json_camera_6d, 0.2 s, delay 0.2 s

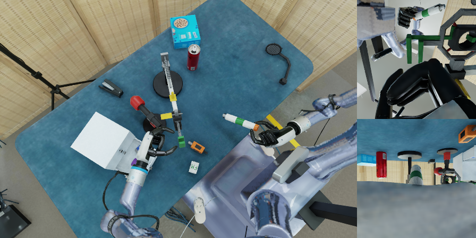R 292 31 776, -79 -37 49, -53 81 -26, 25, tips -23 94 112, -42 113 138, -31 76 72, -48 78 65, -63 79 55. L -17 74 706, 94 -30 -15, -21 -88 42, 48, tips 12 89 122, 31 127 141, 29 79 84, 44 75 72, 59 76 62. Camera 920, 0 -30 -96
{"right": {"position": [0.292, 0.031, 0.776], "rotation": [0.301, 0.466, 0.832, -0.533, 0.806, -0.258], "gripper": 0.025, "thumb": [-0.023, 0.094, 0.112], "index": [-0.042, 0.113, 0.138], "middle": [-0.031, 0.076, 0.072], "ring": [-0.048, 0.078, 0.065], "little": [-0.063, 0.079, 0.055]}, "left": {"position": [-0.017, 0.074, 0.706], "rotation": [0.254, 0.362, 0.897, -0.212, -0.884, 0.416], "gripper": 0.048, "thumb": [0.012, 0.089, 0.122], "index": [0.031, 0.127, 0.141], "middle": [0.029, 0.079, 0.084], "ring": [0.044, 0.075, 0.072], "little": [0.059, 0.076, 0.062]}}

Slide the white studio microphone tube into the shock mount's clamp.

{"right": {"position": [0.292, 0.031, 0.776], "rotation": [0.301, 0.466, 0.832, -0.533, 0.806, -0.258], "gripper": 0.000, "thumb": [-0.023, 0.094, 0.112], "index": [-0.042, 0.113, 0.137], "middle": [-0.030, 0.076, 0.072], "ring": [-0.048, 0.078, 0.065], "little": [-0.063, 0.079, 0.055]}, "left": {"position": [-0.014, 0.073, 0.708], "rotation": [0.250, 0.367, 0.896, -0.199, -0.886, 0.419], "gripper": 0.056, "thumb": [0.012, 0.090, 0.121], "index": [0.031, 0.127, 0.141], "middle": [0.028, 0.079, 0.084], "ring": [0.044, 0.075, 0.072], "little": [0.059, 0.076, 0.062]}}
